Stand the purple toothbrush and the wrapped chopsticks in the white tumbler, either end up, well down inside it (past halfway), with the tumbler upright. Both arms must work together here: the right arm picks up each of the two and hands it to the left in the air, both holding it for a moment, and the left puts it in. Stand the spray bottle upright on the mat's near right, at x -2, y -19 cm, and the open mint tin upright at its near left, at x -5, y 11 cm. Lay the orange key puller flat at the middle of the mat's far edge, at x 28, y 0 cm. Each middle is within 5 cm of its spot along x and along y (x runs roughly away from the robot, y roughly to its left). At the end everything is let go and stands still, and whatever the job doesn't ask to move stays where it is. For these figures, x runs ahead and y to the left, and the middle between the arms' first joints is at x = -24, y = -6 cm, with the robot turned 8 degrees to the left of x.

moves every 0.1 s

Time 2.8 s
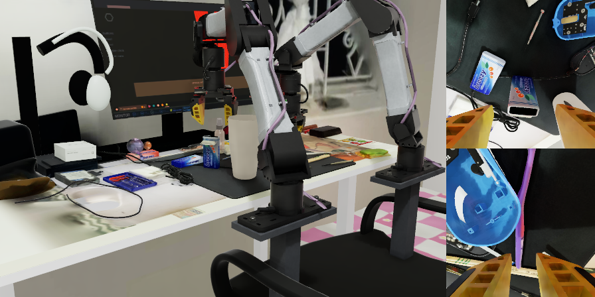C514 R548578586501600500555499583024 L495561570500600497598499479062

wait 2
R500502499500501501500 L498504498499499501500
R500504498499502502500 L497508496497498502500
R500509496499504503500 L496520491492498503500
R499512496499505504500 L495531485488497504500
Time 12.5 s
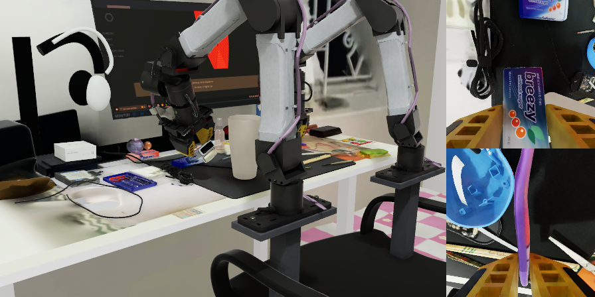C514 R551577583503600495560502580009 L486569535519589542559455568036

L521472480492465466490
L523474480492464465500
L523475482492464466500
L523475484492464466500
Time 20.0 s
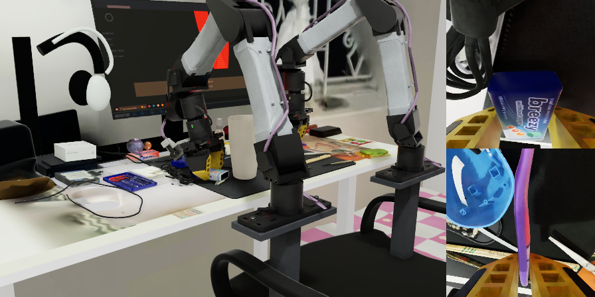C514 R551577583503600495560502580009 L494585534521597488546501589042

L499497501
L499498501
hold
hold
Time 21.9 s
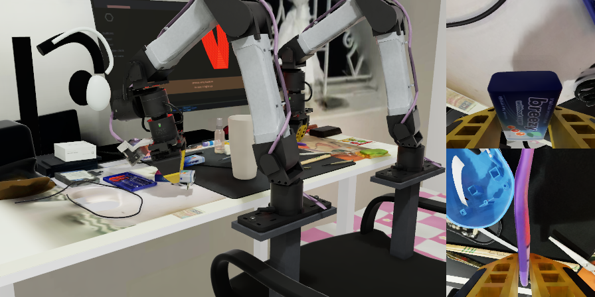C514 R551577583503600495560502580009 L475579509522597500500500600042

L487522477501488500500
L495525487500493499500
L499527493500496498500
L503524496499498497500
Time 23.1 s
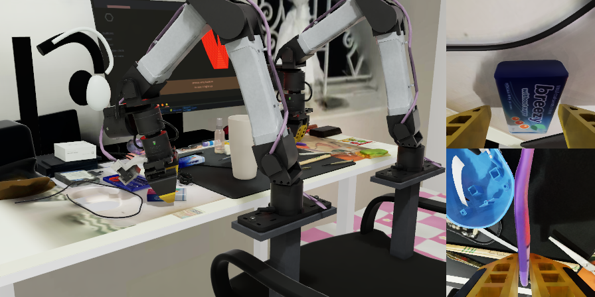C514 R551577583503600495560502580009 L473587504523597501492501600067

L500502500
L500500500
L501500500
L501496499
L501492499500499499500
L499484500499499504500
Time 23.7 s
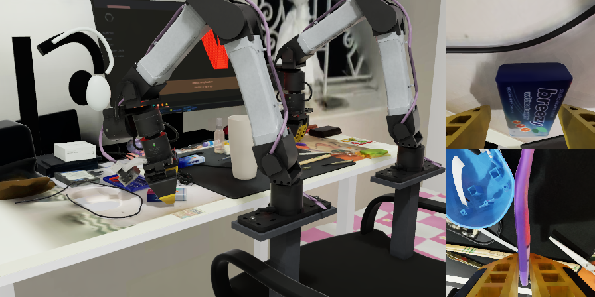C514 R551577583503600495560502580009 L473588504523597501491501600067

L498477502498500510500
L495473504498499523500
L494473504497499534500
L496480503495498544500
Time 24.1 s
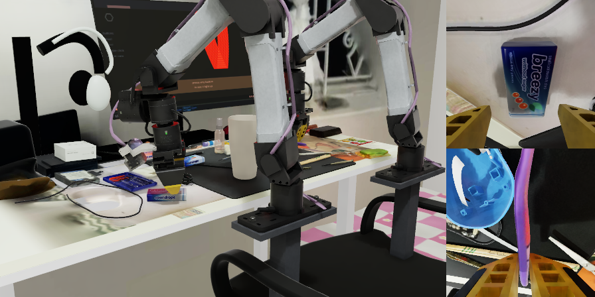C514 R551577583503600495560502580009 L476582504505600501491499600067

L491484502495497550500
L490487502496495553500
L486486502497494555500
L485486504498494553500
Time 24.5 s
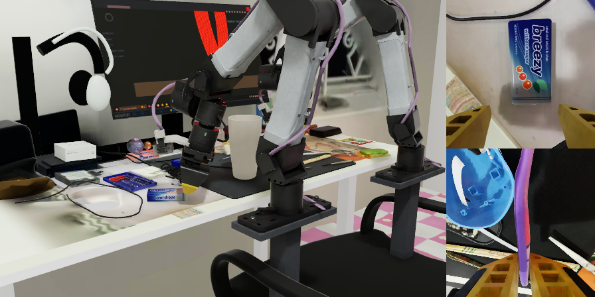C514 R551577583503600495560502580009 L482583504463593496494502600067

L486485505500495550500
L487486505501496538500
L489487504502497529500
L486484505503496520500
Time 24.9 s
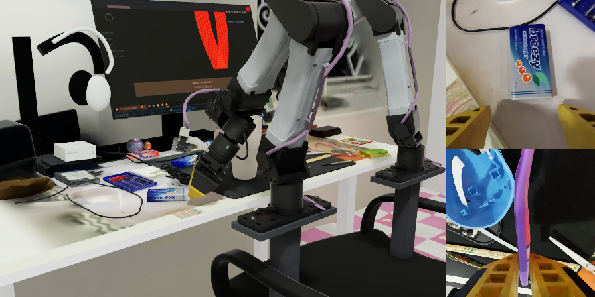C514 R551577583503600495560502580009 L484585504438578494495503600067

L487484504503497515500
L488485505503497511500
L491487505502498509500
L492488504502499508500
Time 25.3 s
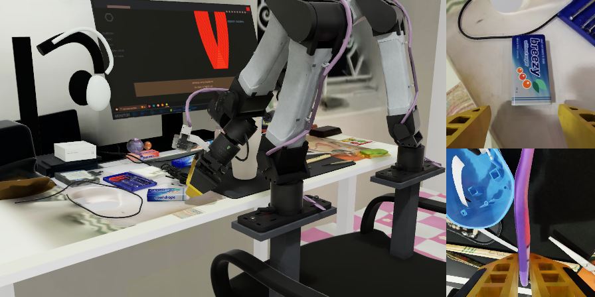C514 R551577583503600495560502580009 L482584504434575494493502600067

L493489504501499507500
L494490503501500506500
L496493503501500504500
L497495503501500503500
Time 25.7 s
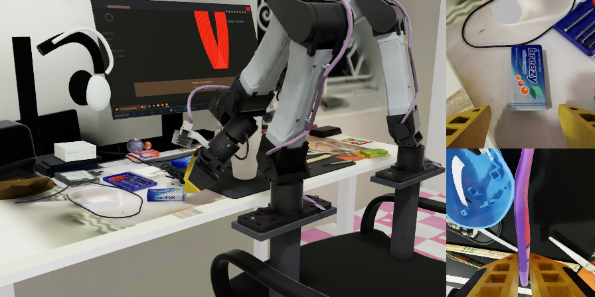C514 R551577583503600495560502580009 L481581504430571494492501600067

L498498502
hold
hold
hold
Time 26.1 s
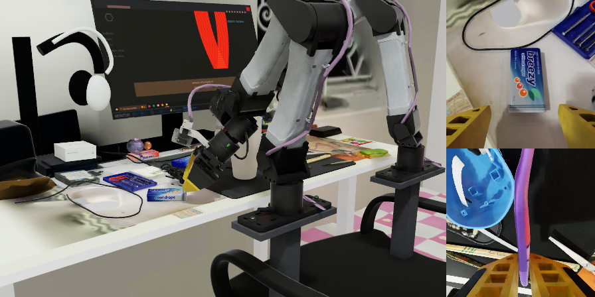C514 R551577583503600495560502580009 L481581505429570494492500600067

hold
L496501502501501499500
L492501503
L486504505502501500500
L482507506
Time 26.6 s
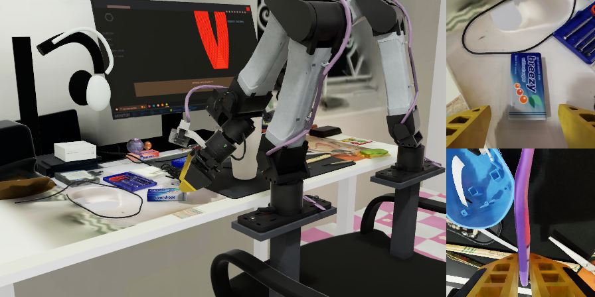C514 R551577583503600495560502580009 L478582505428570493491500600067

L481511507502502500495
L480513507503503500495
L484513506503503499494
L487513503503503499495
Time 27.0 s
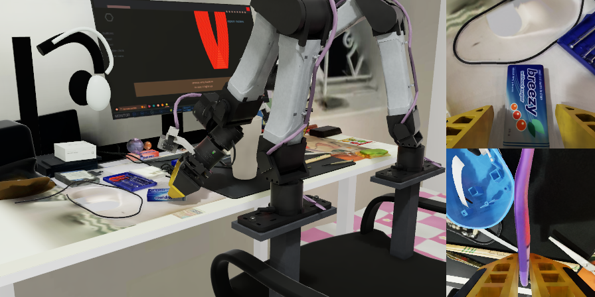C514 R551577583503600495560502580009 L472585505428569492490500599060

L494512502502503498500
L498511500501502497500
L501509500501502497500
L502507500501502497500
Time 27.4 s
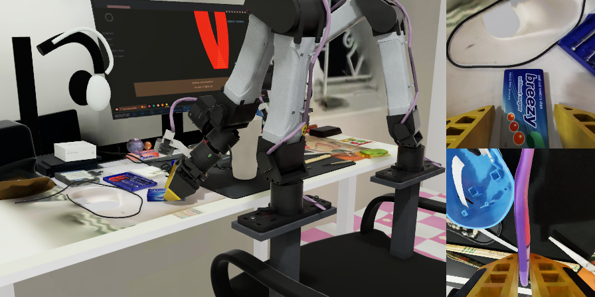C514 R551577583503600495560502580009 L470586505428569493491500600058

L502506500501502497495
L503507499500502497495
L503507499500501497494
L503506498500501498494
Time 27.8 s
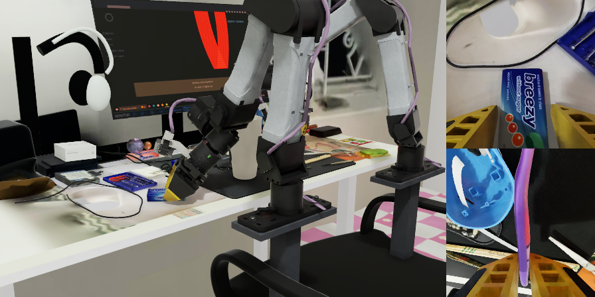C514 R551577583503600495560502580009 L470587505429570494492500600051

L503504499500501498494
L501502499500501499494
L500500500500500500494
L500500500500500500494
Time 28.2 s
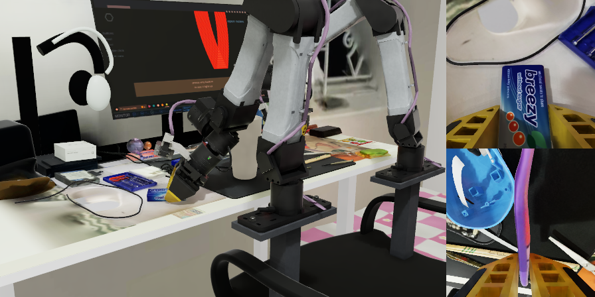C514 R551577583503600495560502580009 L471588505430571495492500600043

L501500499500500500494
L501500499500500500494
L501499499500500500495
L502498498499500499495
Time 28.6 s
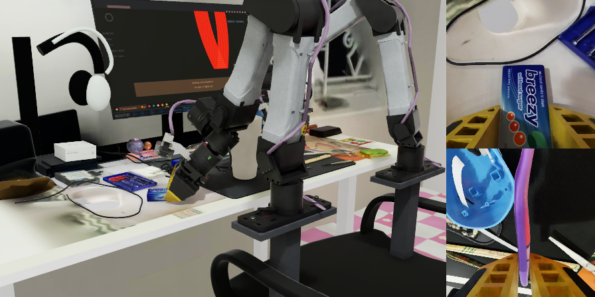C514 R551577583503600495560502580009 L471588505430571495492500600042

L502496498499500499507
L501493498
L500491501
L499490505501501501500
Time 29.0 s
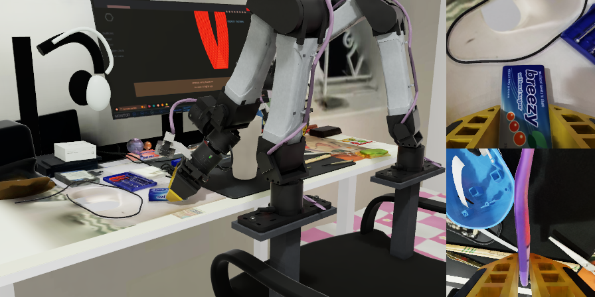C514 R551577583503600495560502580009 L472587504431572494493501600042

L498491506
L497492507
L496492506
L496493506
L496493506
L496493506
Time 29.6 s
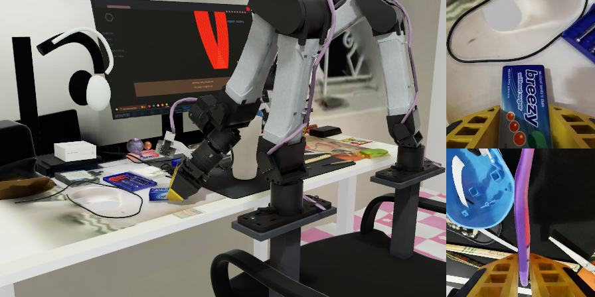C514 R551577583503600495560502580009 L472587504431572494493501600042

L496493506
L497494505
L499497503
hold
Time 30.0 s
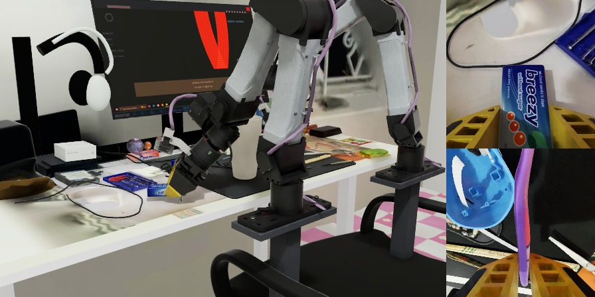C514 R551577583503600495560502580009 L471585505430571495493500600042

hold
hold
hold
L505501498500498495500
L510502496500497491500
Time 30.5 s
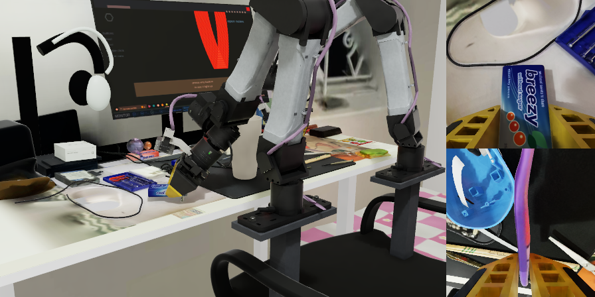C514 R551577583503600495560502580009 L471585505430571495493500600042

L517497498504495483500
L523494498506493477500
L529490501510490471500
L534490501511488466500
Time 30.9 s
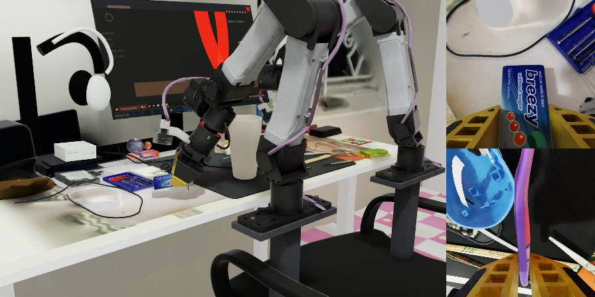C514 R551577583503600495560502580009 L475579508444583499488493599042

L540493501512487462500
L544495502512487460500
L546497503513487459500
L547498504513487458500
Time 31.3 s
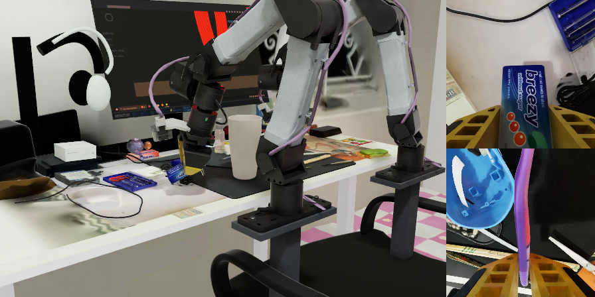C514 R551577583503600495560502580009 L482574511473596507473485595042

L547499506513487458500
L547498508514487459500
L546497510514487460500
L544496512515487460500
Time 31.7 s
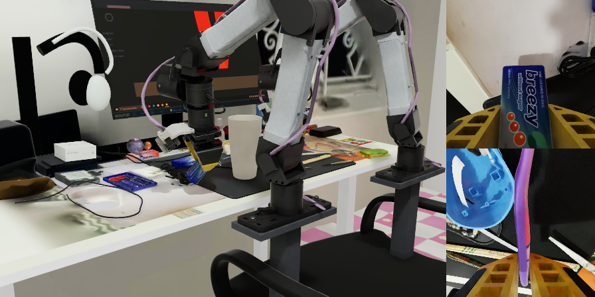C514 R551577583503600495560502580009 L491573514505598519457485589042

L543496513515487460500
L542496514515487461500
L541497513515487462500
L540497513515487463500
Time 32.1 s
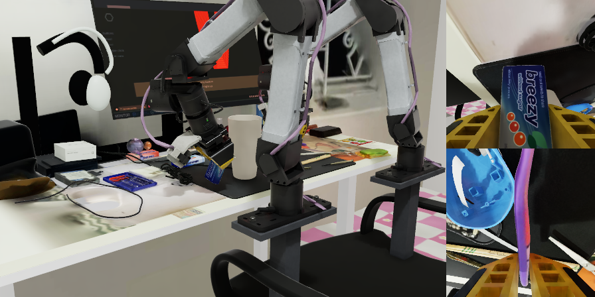C514 R551577583503600495560502580009 L500572517532588534444488582042

L537501509512489467500
L535504506509490470500
L527503502505492477500
L520503500503494482500
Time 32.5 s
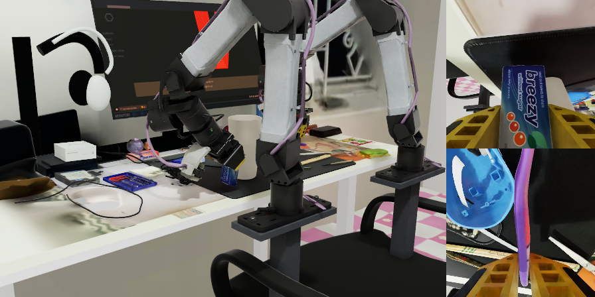C514 R551577583503600495560502580009 L506574519547577543437495578042

L514501499501495487500
L513501498501496489500
L512500498500497490500
L512500498500497491500
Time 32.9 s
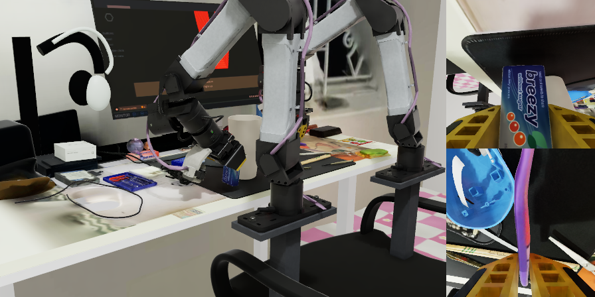C514 R551577583503600495560502580009 L507574519548576544436496577042

L511500498500497491500
L511500497500497491500
L510500497500497492500
L508500497499498494500
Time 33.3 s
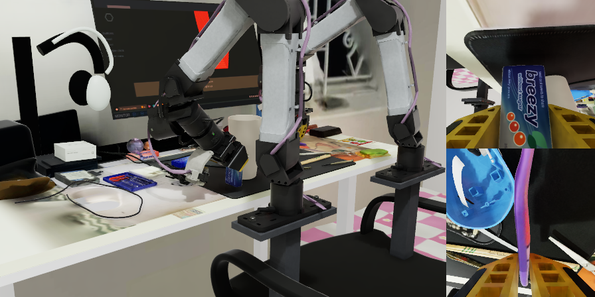C514 R551577583503600495560502580009 L508575519551573545435499576042

L506499499499499496500
L503499499
hold
hold
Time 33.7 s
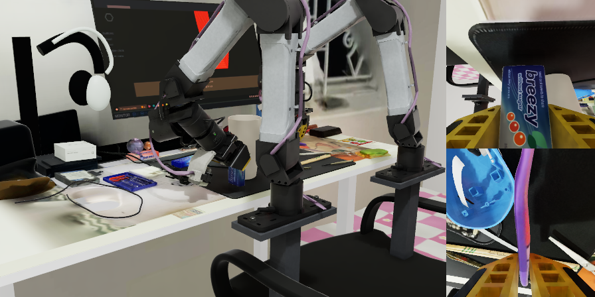C514 R551577583503600495560502580009 L509574519553572546434501575042

hold
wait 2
R501495499499498500492 L499502500
R501490498499497500492 L499503501
R499479499499491504492 L498506501500500501500
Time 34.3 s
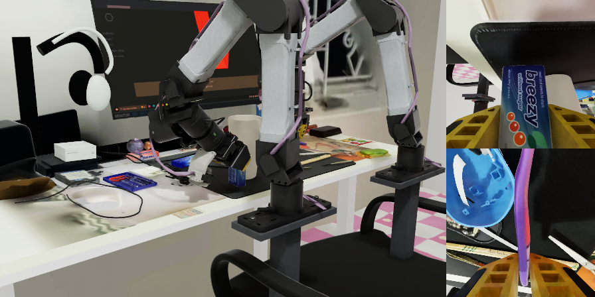C514 R551576583503600495560502580009 L510575519554571545434502575042

R496470500499484509492 L498508501
R490463499499474516492 L498509501
R485460498499466522492 L497509501
R483463497498460525492 L497507502501500503500
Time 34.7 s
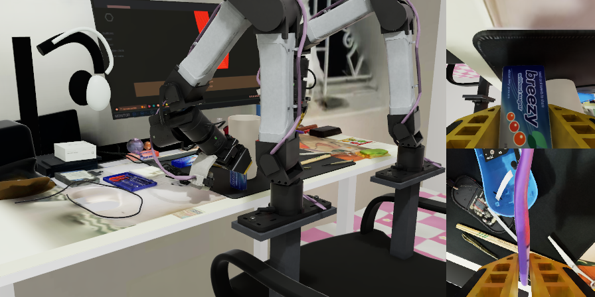C514 R548567583490599494539509592009 L510577518554571545434503575042

R481467495498457526492 L497506502501500503500
R478469494498455527492 L497504502
R475468493499455528492 L496503502501501503500
R474467493499455530492 L496502502501501502534
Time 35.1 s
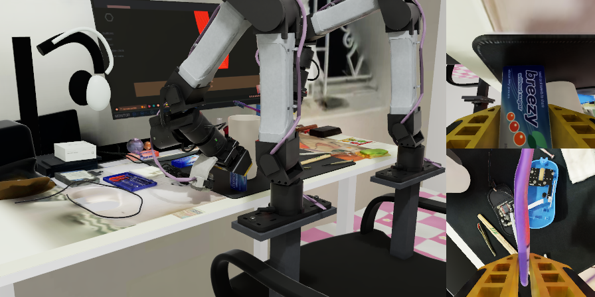C514 R542559582471595485497515599009 L510577518554571545434503575048

R475467491499455530492 L497502502501501502534
R476469490498455529492 L496502502502501503520
R477472489497455528492 L496501502502501503500
R478478490496459525492 L498500501
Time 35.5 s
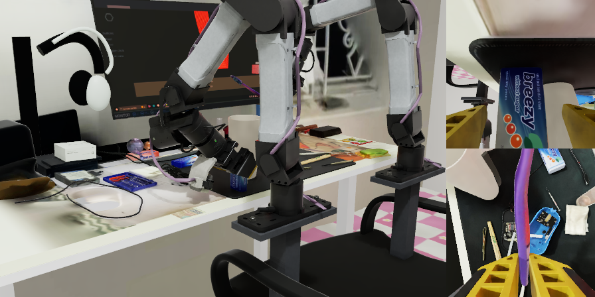C514 R534549582456585471454506588009 L510578519553571545434502575075

R482481491496463522492
R486485491496472517492 L500496498500501500500
R489488491496480513492 L501492495
R495494491496488508492 L499480492499501498500
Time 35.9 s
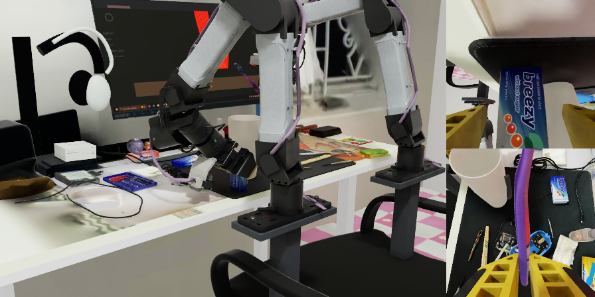C514 R529545581453579460432497573009 L510577518554571545434502575075

R498497492495493504492 L495469490
R500499494495496502492 L491457493501502504500
R499499495495498501492 L492451494502503508500
R499499495495498501492 L498450502505506517500
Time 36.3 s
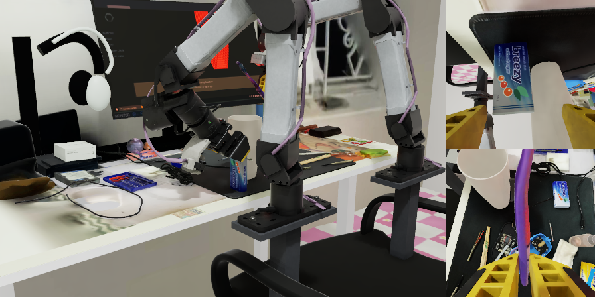C514 R529545581454578458429496571009 L506568518550572548434496575075

R499499496496499501492 L502451509507507524500
R499500497496499501492 L506455518510509532495
R500500498 L506457525512509536495
L503460531513507539494
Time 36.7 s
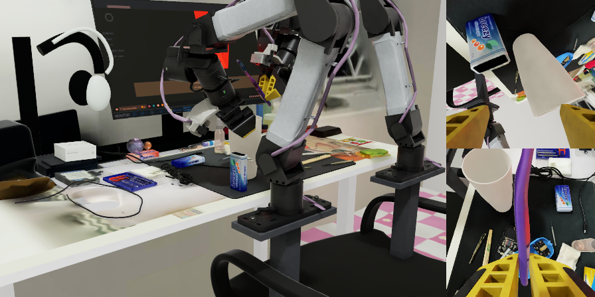C514 R528544579453576454428498570009 L511551524531578554452464580070

L498461535515505542500
L496461539517504543495
L494460542519503545500
L494460544520502545494
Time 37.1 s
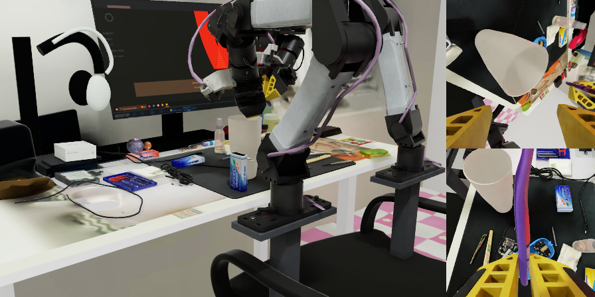C514 R528544579453575454428498570009 L518540534509576564485437576064

L495460546522502545494
L495458546523501544494
L496454547525502544495
L497454543525502541500
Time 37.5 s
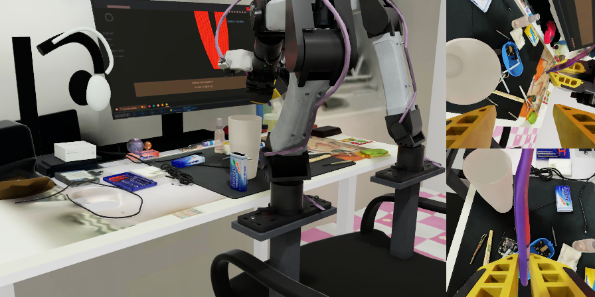C514 R528544579453575454428498570009 L525533545493564577522426564056

L498455540524503537500
L495464530519500528500
L493471523515499520500
L491477514512497513500
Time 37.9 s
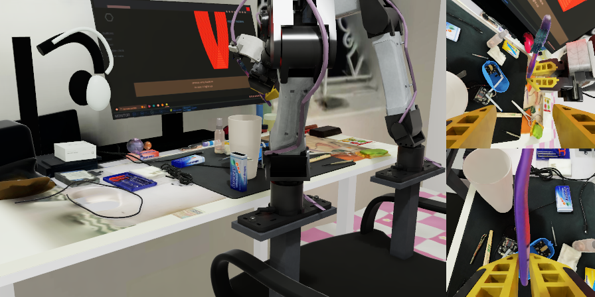C514 R528544579453575454428498570009 L526528553485551584543427553056

L491481510509496509500
L493483507508496506500
L494484507507497505500
L495484506508497504500
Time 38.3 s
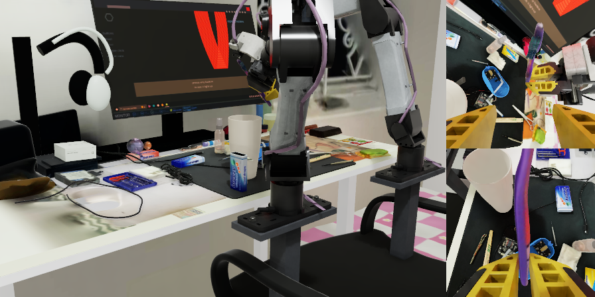C514 R528544579453575454428498570009 L526527553482550585545428552056

L495484506508497503500
L496486505507498503500
L497490503505499502500
L499494502503499501500
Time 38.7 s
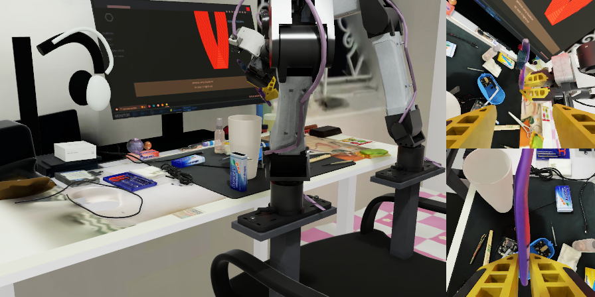C514 R528544579453575454428498570009 L525524555479544587546426549056

L500497500
hold
hold
hold
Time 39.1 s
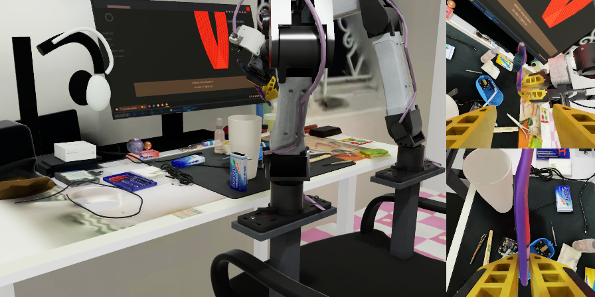C514 R528544579453575454428498570009 L524523555478543588547426548056

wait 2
L496501504
L492499508499500501500
L485499517499500502500
L479496525499501503500
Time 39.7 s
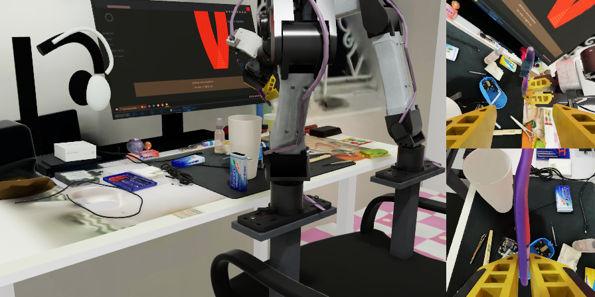C514 R528544579453575454428498570009 L521526557476546586546428551056

L476491528501502503500
L476486528503502502500
L483485520504503501500
L489487514504502501500
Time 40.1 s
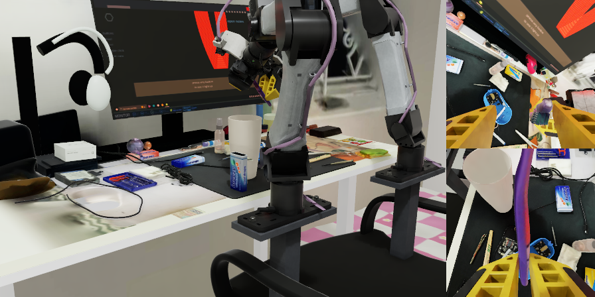C514 R528544579453575454428498570009 L513527563473547584546430554056

L496487509504503500500
L499487508504503500500
L498488507503502500460
L498488507503502500460
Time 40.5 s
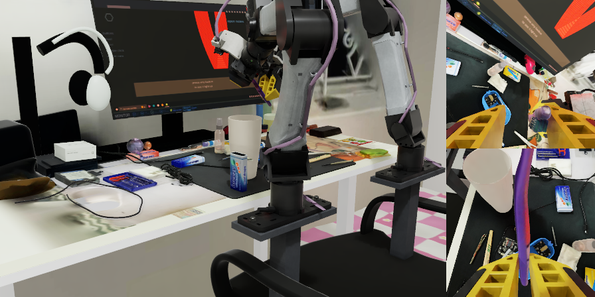C514 R528544579453575454428498570009 L513526564475546585547429552027

L500489507503502501462
L500494504500501501483
L500494503500501501486
L500495503500501501486
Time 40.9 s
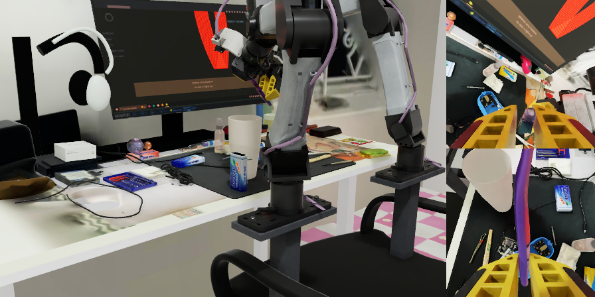C514 R528544580453576454428498570009 L514525565477545586548428550015

L500495502500501501486
L500495502
L500495502
L500495502
L500496502
L500496502
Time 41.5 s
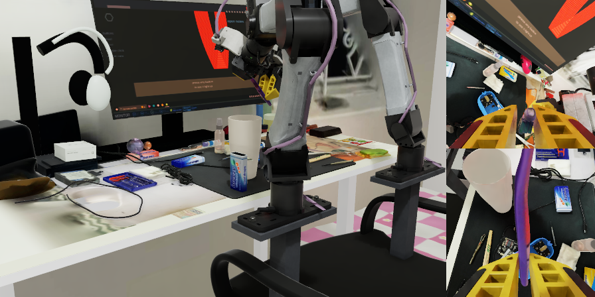C514 R528544580453575454429498570009 L514525565477545586548429551015

L500497502
L500497501
L500498501
L500497501
L500498501
L500498501
L500498500
L500498500
L500498500
L500498500
L500498500
R501501500501500500520 L500498500
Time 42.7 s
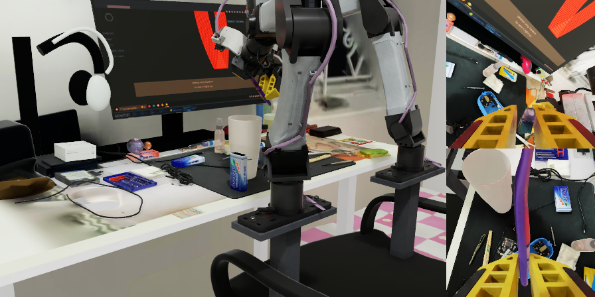C514 R528544580453575454429498570011 L514524565477546586549429551015

R500501500501500499520 L500498500
R501501499500500499516 L500499500
R500499497 L501502499
R503495499 L502503495496503502490
